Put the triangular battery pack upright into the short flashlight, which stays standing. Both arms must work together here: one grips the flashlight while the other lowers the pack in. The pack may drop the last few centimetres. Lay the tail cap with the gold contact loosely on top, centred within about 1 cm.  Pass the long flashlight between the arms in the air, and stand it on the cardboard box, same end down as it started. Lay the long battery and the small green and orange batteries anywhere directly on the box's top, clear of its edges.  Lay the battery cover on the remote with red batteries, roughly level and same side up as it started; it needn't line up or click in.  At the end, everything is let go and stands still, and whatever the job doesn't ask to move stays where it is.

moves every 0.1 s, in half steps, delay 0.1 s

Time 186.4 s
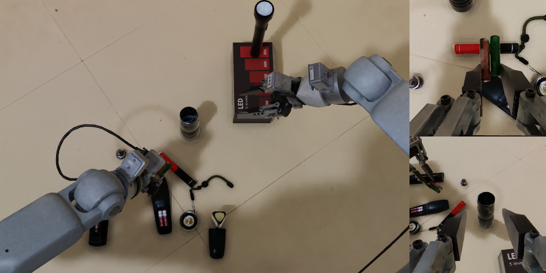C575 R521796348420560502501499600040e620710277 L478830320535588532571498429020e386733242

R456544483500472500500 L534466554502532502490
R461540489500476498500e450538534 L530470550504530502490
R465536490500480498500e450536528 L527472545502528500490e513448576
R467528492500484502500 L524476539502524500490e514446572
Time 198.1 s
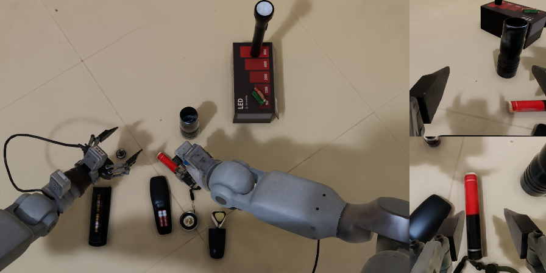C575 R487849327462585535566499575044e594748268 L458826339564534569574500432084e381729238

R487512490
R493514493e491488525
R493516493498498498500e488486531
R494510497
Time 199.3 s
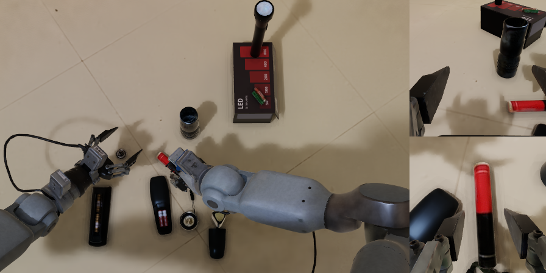C575 R485856324463587534566499575044e588746275 L458826339564534569574500432084e381729238

hold
hold
hold
hold
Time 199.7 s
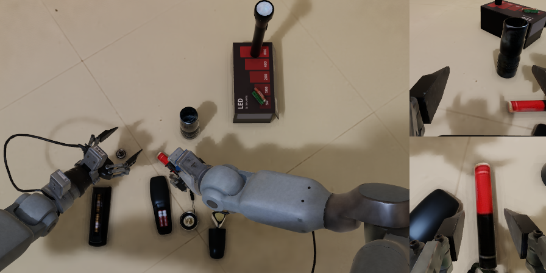C575 R484856325463586533566499575044e588746275 L458826339564534569574500432084e381729238

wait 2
R500512500
R500522500
R502526498
R504524496
R502516496
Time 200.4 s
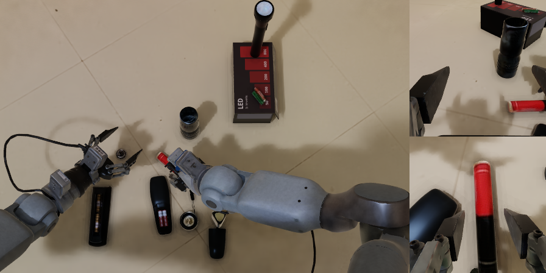C575 R484860325462586534565499576044e586747275 L458826339564534569574500432084e381729238

R502514498e495494511
R500514498e492494513
R504510502
R502510502
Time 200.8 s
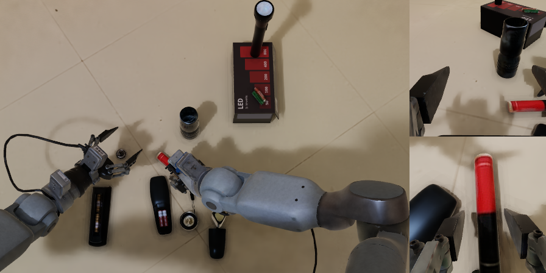C575 R484862325463586533566499576044e585747276 L458826339564534569574500432084e381729238

R500512500
R500510498
R502508498
R500504496500500500460
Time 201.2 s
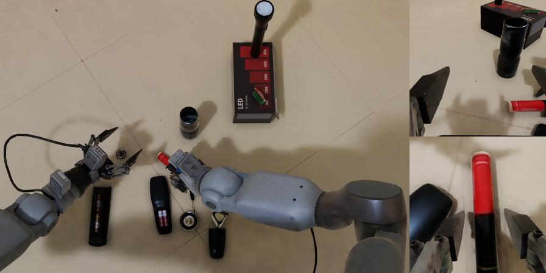C575 R484864325463586534566499575044e584747277 L458826339564534569574500432084e381729238

R500504496500500500460
R500504496500500500467
R500502496500500500478e499494508
R500502496500500500478e499494508
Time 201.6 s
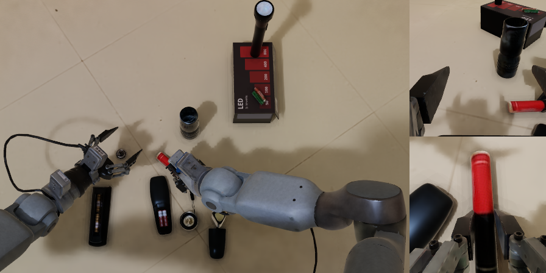C575 R484864325462586534566499575022e584747277 L458826339564534569574500432084e381729238

R502502496498498500478
R502502496
R502502498
R504502498
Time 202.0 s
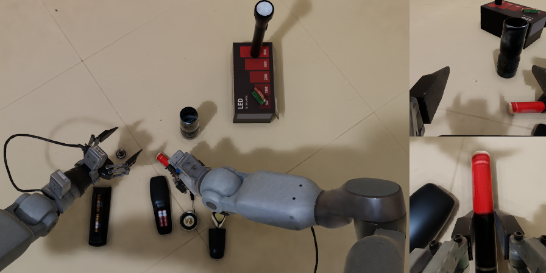C575 R484864325462586533565500576022e584746278 L458826339564534569574500432084e381729238

R504502498
hold
hold
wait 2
R502472500500504498490
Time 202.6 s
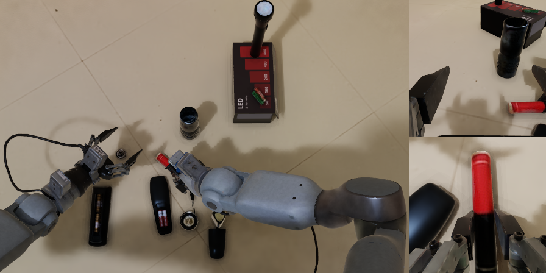C575 R484864325462586533565500576022e585746278 L458826339564534569574500432084e381729238

R502444500500506498490
R487402505502514504490
R477374509503520506490
R481366512503522506490
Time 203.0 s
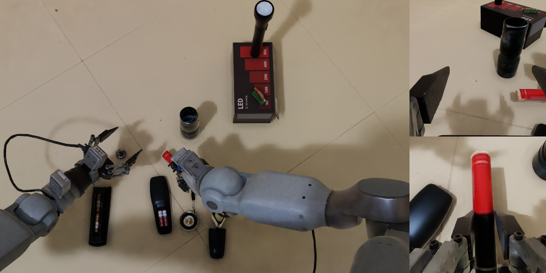C575 R488850325469588536573498568022e590744277 L458826339564534569574500432084e381729238

R486368515501522506490
R504382535504522504490
R516394550504522504490e522466523
R528424558504520504490e521460531
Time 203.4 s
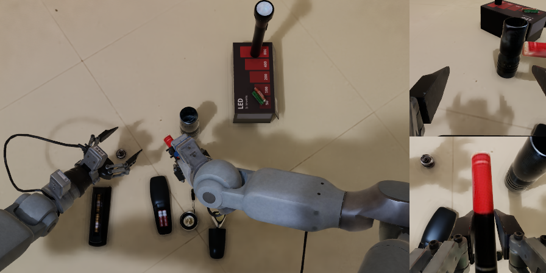C575 R492828330475588541584499554022e596740277 L458826339564534569574500432084e381729238

R529444566506516503490
R533468560504514502490
R535474564504514502490
R539484567502516502490e509470523
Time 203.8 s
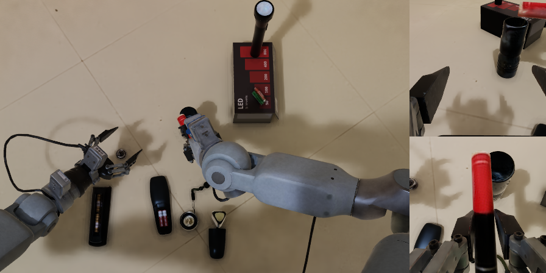C575 R499823340478587544589499546022e599735280 L458826339564534569574500432084e381729238

R538488569502518502490e505468527
R542490569504516498490
R541492567504516500490
R539492565504516502490
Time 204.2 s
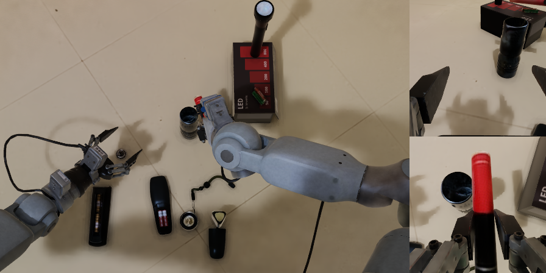C575 R507823351484587546593499536022e600731282 L458826339564534569574500432084e381729238

R540490569504516500490
R541492567502516500490e498482518
R538492569502516502490e498480520
R540492569504516500490
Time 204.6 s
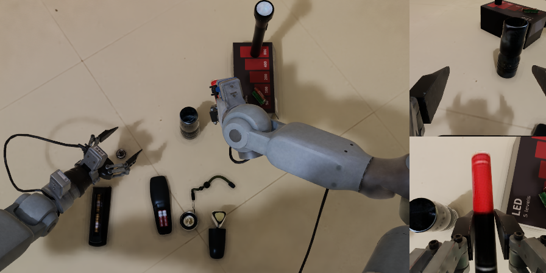C575 R516823363489587548597499525022e600729284 L458826339564534569574500432084e381729238

R542496567504516500490
R537502565502516502490
R537504565502516502490
R533512558504516500490
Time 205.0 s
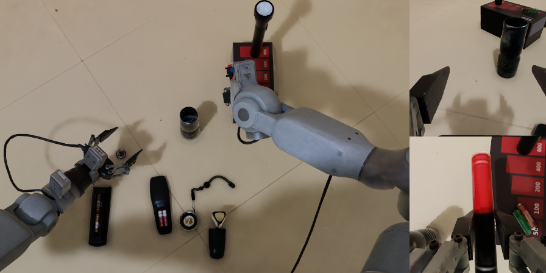C575 R526826374494587549599498515022e599728286 L458826339564534569574500432084e381729238

R528518552504514500490
R516524538502512502490
R512526532502512502490
R504526521502508500490
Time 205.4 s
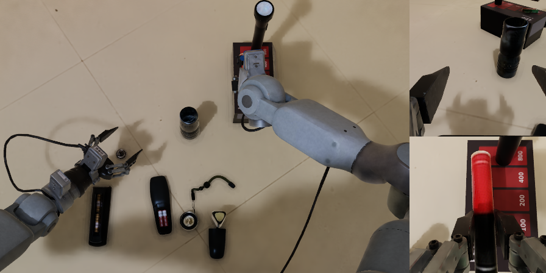C575 R532832381499587550600498505022e595730288 L458826339564534569574500432084e381729238

R499526512502508500490e479508508
R495514507
R493510507
R493508511
